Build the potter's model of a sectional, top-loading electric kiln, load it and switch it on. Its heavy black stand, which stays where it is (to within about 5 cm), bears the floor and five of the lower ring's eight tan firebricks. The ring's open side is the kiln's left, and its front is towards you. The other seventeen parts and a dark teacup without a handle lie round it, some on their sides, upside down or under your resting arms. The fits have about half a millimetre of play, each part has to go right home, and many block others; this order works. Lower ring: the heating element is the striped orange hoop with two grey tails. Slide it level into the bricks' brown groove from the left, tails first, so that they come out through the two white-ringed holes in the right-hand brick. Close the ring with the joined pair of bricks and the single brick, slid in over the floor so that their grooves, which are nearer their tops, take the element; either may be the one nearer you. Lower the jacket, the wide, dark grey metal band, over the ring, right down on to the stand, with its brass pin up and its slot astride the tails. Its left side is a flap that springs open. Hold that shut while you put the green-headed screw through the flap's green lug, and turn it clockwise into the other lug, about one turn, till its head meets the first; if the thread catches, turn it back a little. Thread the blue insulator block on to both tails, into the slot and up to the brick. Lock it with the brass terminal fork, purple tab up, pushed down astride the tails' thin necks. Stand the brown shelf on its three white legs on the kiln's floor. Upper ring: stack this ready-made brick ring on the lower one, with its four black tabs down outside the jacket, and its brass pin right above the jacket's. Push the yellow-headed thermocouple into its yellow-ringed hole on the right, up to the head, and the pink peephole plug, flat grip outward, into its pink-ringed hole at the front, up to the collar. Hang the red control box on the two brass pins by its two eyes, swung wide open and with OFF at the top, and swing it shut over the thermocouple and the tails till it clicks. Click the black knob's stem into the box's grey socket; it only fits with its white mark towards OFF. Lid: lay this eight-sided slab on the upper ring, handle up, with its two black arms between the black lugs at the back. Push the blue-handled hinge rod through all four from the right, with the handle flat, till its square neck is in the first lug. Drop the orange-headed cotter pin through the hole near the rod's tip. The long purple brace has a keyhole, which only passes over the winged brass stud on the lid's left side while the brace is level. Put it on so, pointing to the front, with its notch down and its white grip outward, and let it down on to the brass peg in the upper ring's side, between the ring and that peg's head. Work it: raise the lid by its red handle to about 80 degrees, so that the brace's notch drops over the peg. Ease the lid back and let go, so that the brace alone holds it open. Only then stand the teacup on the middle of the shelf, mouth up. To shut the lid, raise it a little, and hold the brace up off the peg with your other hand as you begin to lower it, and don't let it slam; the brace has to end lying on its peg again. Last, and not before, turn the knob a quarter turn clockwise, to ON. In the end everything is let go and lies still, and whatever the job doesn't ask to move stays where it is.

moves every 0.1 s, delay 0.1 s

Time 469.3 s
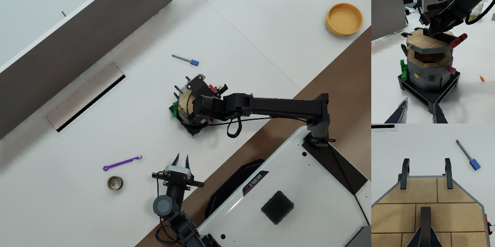C578 R506752328457577548575501566009 L494748278520522595598502479028

R499500499
R499502500
R498502500
R498501499
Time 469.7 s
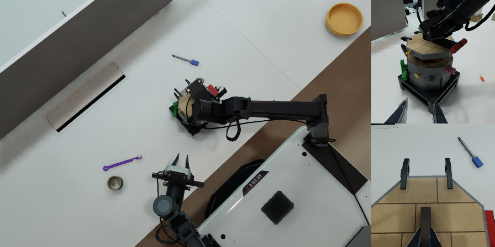C578 R505755326458577548575500566009 L494748278520522595598502479028

R498500500
R499497501
R499495502
R500494502
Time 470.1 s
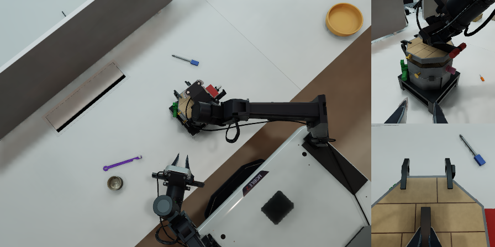C578 R505757326458576548575500566009 L494748278520522595598502479028

R500494502
R500494502
R500493502
R499494502
R500494502
R500493502
R499493502
R499493501
R500493501
R500493502
R500493502
R499493502
R499493502
R500493501
R500493502
R500493502
R499493502
R500493502
R500493502
R500493501
R500493502
R500493502
R499491502502501502492
R499490503503502502492
R499490503503502502492
R500493503502502502492
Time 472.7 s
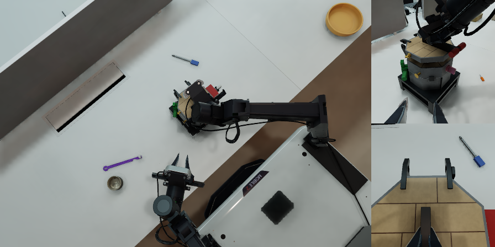C578 R505756326457575550576500565009 L494748278520522595598502479028

R501495502
R501495502
R500495502
R500495502
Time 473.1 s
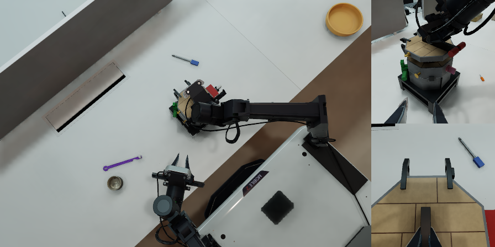C578 R505756326457575550576501565009 L494748278520522595598502479028

R501495502
R501495502
R500495502
R500495502
R500494502
R500494502
R500494502
R500494502
R500494502
R500494502
R500494502
R500494502
R500494502
R500494502
R501496502
R501497501
R500497501
R501497501
R501497501
R500497501
R500497501
R501500501
R501504501
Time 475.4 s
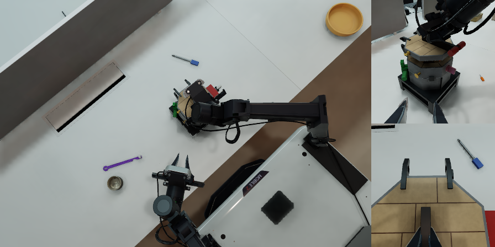C578 R505755326457575551577501564009 L494748278520522595598502479028

R500504501
R500502501
R499502501
R500503501
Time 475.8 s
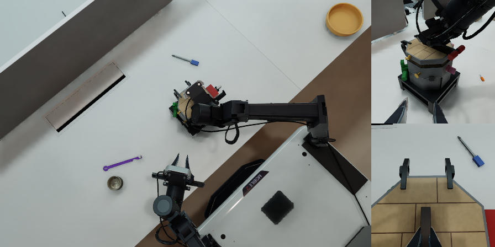C578 R505758326458575551577500564009 L494748278520522595598502479028

R500502501
R500502501
R500501501
R501501501500500500492
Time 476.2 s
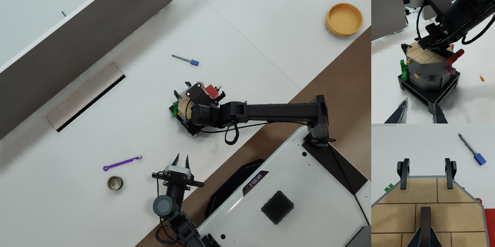C578 R505760326457575551577500564009 L494748278520522595598502479028

R502503500
R502503500
R502502500
R502502500
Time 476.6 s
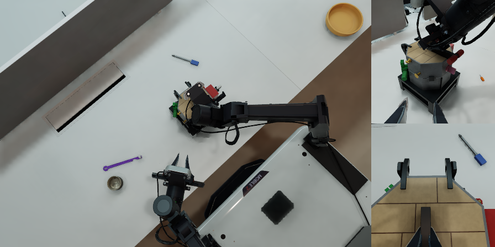C578 R505761326457574551577501564009 L494748278520522595598502479028

R502503500
R502502500
R502502500
R502503500
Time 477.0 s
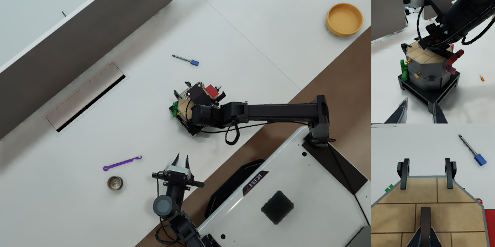C578 R505760326457574551577501564009 L494748278520522595598502479028

R502502500
R502502500
R502503500
R502502500
R502502500
R502503500
R502503500
R502502500
R502502500
R502503500
R502503500
R502502500
R502502500
R502503500
R502503500
R502503500
R502502500
R502502500
R502502500
R502503500
R501501500
R501499500
R501499501500500499522
R500499501500500500522
R500499500500500500516
hold
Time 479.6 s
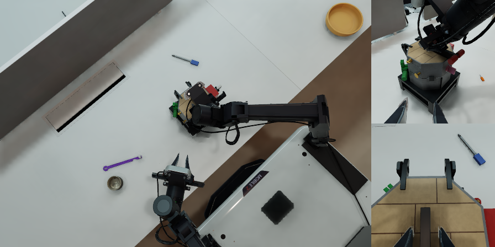C578 R505760326457575551577500564028 L494748278520522595598502479028

hold
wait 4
R504492495
R508485490
R512475496500499501500
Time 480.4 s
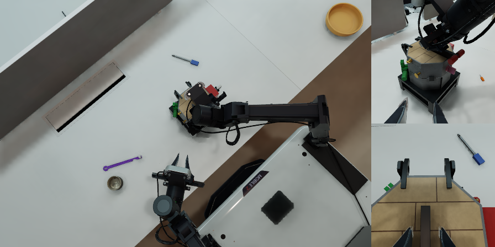C578 R506759325458575551577500564029 L494748278520522595598502479028

R513467506501499502500
R512462526502497502500
R510462540502495502500
R507470541501494501500
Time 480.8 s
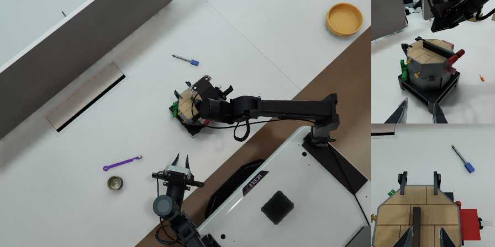C578 R510745333454572552576501565029 L494748278520522595598502479028

R504478533501493501500
R502482528501493501500
R500487518500495501500
R498489520501494502500
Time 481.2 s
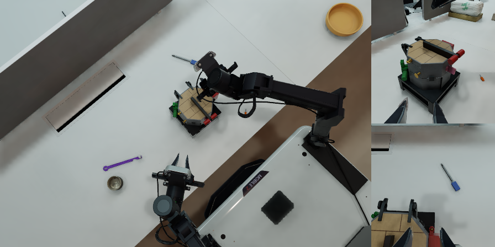C578 R512737344451571551573501568029 L494748278520522595598502479028

R498492526501493502500
R497489535501493502500
R496491523501495502500
R495498522501494502500
